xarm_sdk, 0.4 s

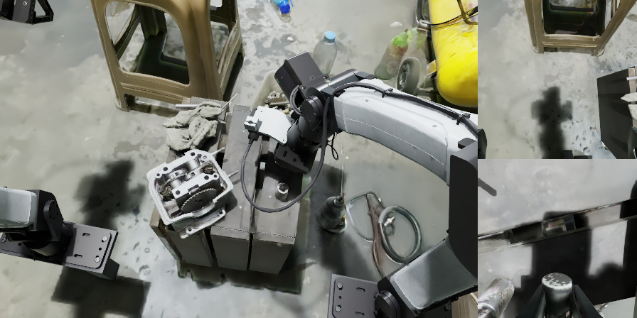R 228 -86 51, 4 24 -97, 98 -18 -1, 19. L 272 354 301, 47 1 -88, 0 -100 -1, 98. Camera -106 -61 701, 44 9 -90, 19 -98 0
right.set_servo_cartesian([228.2, -86.3, 51.5, -179.5, -13.9, 79.3])
right.set_gripper_position(161)
left.set_servo_cartesian([271.9, 354.3, 301.4, -179.4, -28.1, -0.2])
left.set_gripper_position(850)

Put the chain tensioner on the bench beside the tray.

right.set_servo_cartesian([229.2, -84.3, 33.7, -180.0, -14.2, 78.5])
right.set_gripper_position(0)
left.set_servo_cartesian([271.8, 354.3, 301.4, -179.4, -28.1, -0.2])
